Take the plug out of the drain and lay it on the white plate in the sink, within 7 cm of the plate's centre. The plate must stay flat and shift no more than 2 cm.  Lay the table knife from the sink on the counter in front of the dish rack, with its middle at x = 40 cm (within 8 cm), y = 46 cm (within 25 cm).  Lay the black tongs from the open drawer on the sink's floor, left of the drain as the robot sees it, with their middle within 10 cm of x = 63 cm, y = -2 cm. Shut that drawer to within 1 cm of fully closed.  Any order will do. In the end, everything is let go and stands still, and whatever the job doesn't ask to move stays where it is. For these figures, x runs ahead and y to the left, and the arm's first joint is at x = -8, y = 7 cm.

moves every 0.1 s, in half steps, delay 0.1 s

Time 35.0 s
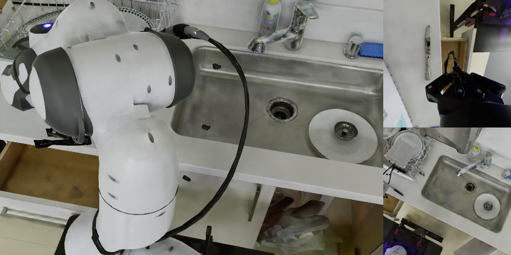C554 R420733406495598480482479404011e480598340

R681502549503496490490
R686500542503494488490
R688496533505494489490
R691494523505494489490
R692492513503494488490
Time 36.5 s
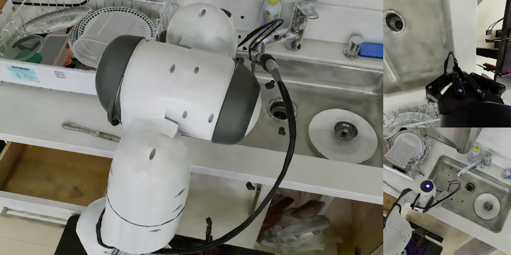C554 R520733430500600493459494409011e502601339

R560610607521562494490
R535632606521558494490
R521644606519558493490
R519644606519556493490
R521640604519556491490
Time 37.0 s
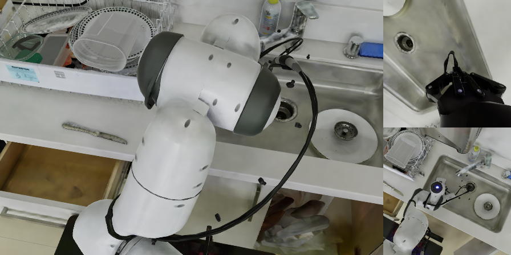C554 R527755447501600506428505431011e510614354

R523622592517548491490
R523608578515540492490
R521590556511526493490
R520576539509514492490
R519562527506506493490
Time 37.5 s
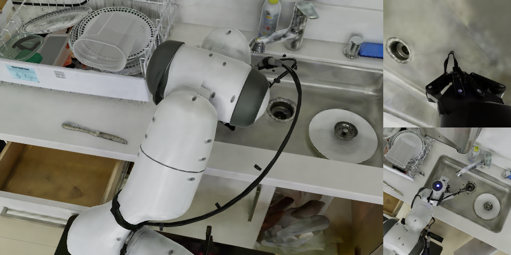C554 R528776458505599513414511450011e511631368

R516554517504502493490
R514534515502502494522
R513518512502500494522
R512506510502500494522
R510500507502500494512
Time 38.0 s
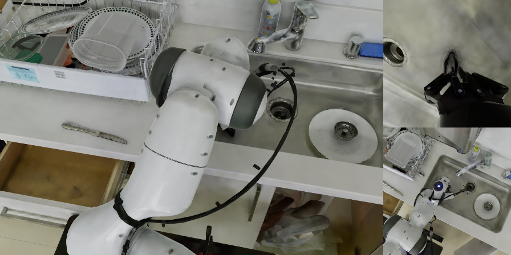C554 R529783459505599513413511451025e511637371

R509498505502500494500
R509498505502500494500
R508500502
R504500501
hold
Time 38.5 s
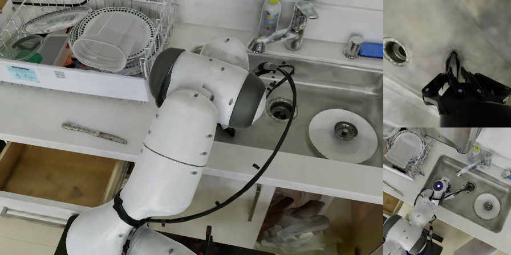C554 R530782460507599514414513451033e511637372

hold
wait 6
R499464498
R497430497
R483386478498502501495
R467352457493504502495
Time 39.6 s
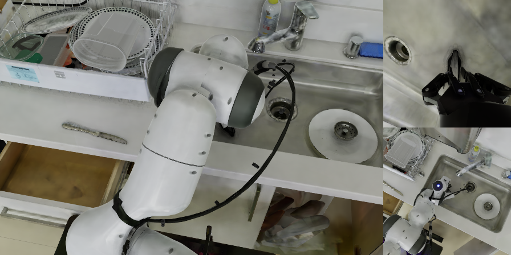C554 R531778462509598516414516452031e509633369

R444332423488508507491
R426324397485510510495
R400342374482512511490
R379364360482514511494
R354410352483514509488
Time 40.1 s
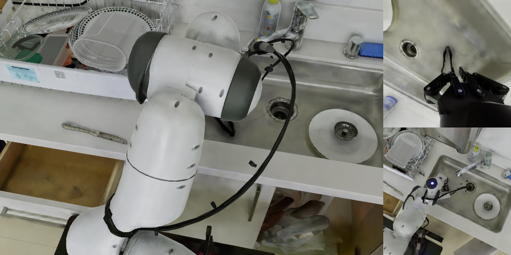C554 R522754455507599513411512455020e504616359

R337448352483512509493
R329476353483512509489
R326490361483512509495
R330494370485512508491
R333492380490512505495
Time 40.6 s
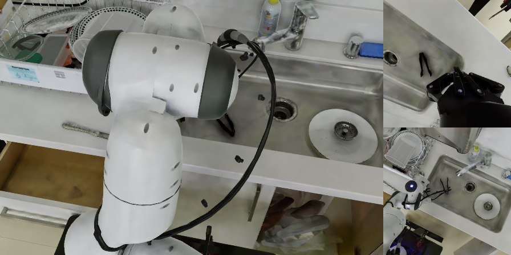C554 R492747434502600505408504461004e492602347

R333490386497512503500
R334490392502512501500
R334490397506510500500
R337492402509508498500
R340492407511508499500
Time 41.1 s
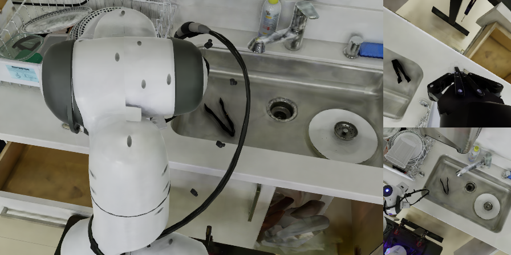C554 R455749414500600504405502467000e480598341

R341492409511508499500
R343494412509508497500
R342494414509508497500
R344498412511508497500
R349502412511508497500
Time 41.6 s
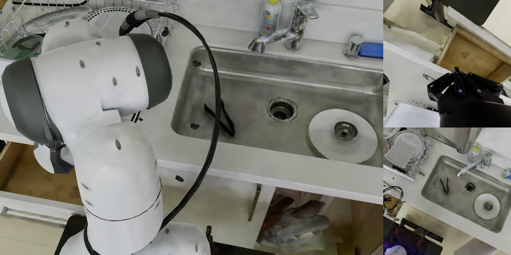C554 R422750397501599510404504472000e468597337

R356508407516506496500
R361516407523506494500
R369522399529504492500
R375528394533504489500
R380532391537504488500
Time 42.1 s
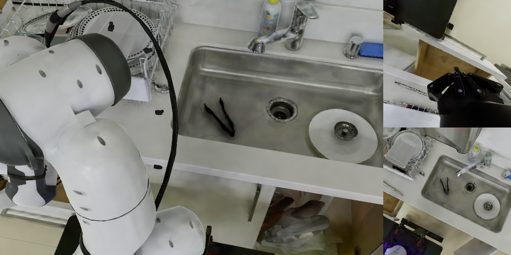C554 R396752378502598522404508474000e457599333

R379534393541504489500
R396562415536504490500
R409588433532504491500
R440622470521504494500
R465646498512504495500
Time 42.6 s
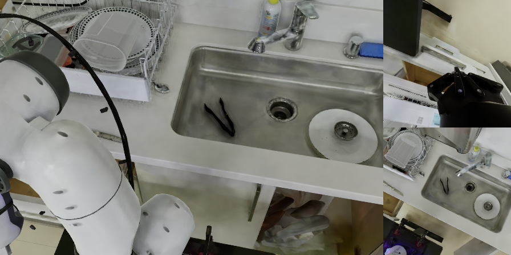C554 R376763354506590542404517477000e437608330

R484646525506504495500
R496634541504504495500
R496594555504502495500
R493558560
R491526566
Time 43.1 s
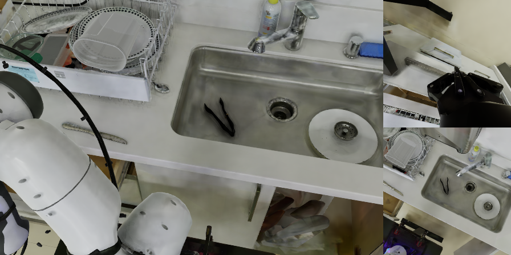C554 R377785359509589544404520479000e423623336

R494506569
R502498584
R509496597
R516494630
R522492657
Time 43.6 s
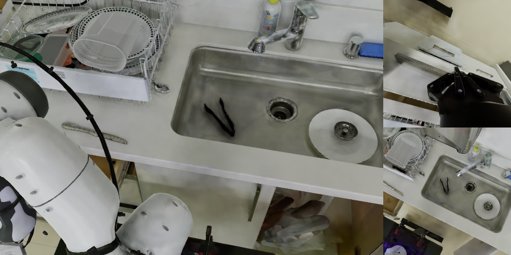C554 R377787369508590543404518480000e424626342

R526492674505498497500
R526492681505498497500
R526492679505496497500
R524492672506496495500
R520492650506496495500
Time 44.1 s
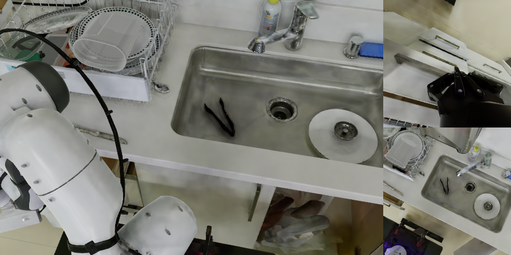C554 R382787396508590543404518480000e428629351

R517492632503496497500
R512492601
R506492579
R503494561
R501494552
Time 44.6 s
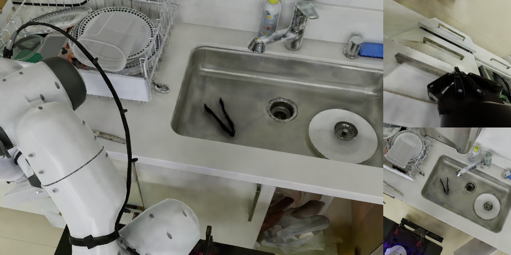C554 R385787413507589544404518480000e432632357

R499494539
R497494530
R496494526
R498492522
R498492522
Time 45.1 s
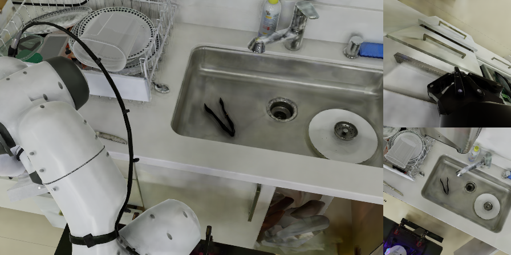C554 R385787415508590544404518479000e433633358

R499492518
R498492514
R498494508
R498494506
R498494506
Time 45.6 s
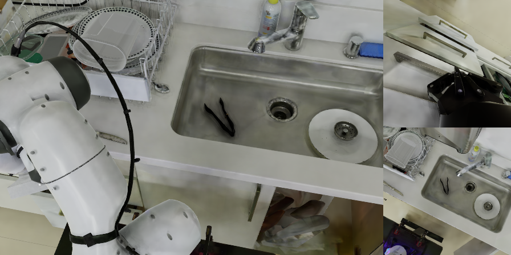C554 R385787417508590543404519479000e433633358

R498494506
R498494506
R498494506
R498494506
R498494506
R498494506
R498494506
R498494506
R494486477
R488476450
R485456423502500499537
R488440399503502497537
R499432383501504496540
R512426376499504496540
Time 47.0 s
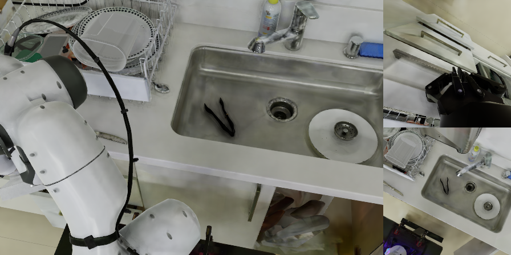C554 R379780412506589545404518477022e433629355

R522438392499506496540
R530452407497506497540
R536474427497506497540
R536490442497506497538
R535502452497506495528
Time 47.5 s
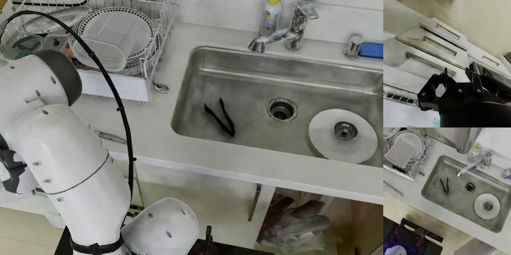C554 R377770403506589546404518477069e435620348

R530508455497506497519
R528508456497506497510
R526508455497504497500
R522506461
R514500473
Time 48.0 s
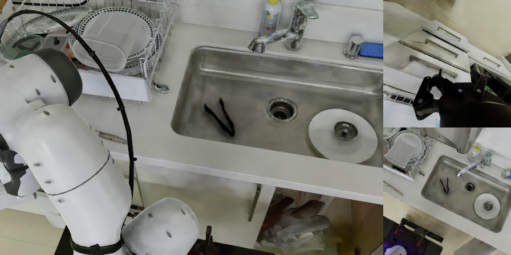C554 R380771399508589545404519478089e435619347

R508498486
R503496497
hold
R499500504
R497502503
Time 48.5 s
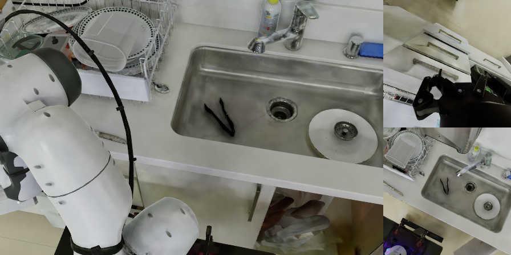C554 R381770397509589545404520479089e436618346

R497504503
R499504504
R497504503
R497504503
R497504503
R497504503
R497504503
R497504503
R497504503
R499504504
R499504502
R499504502
R499504502
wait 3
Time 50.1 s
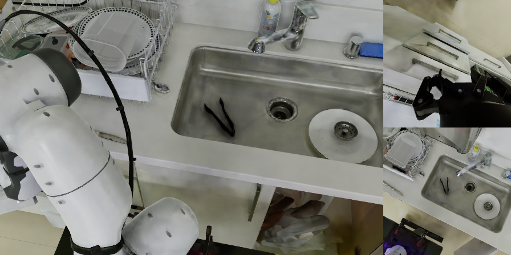C554 R381771397509589545404520479089e435618347

done
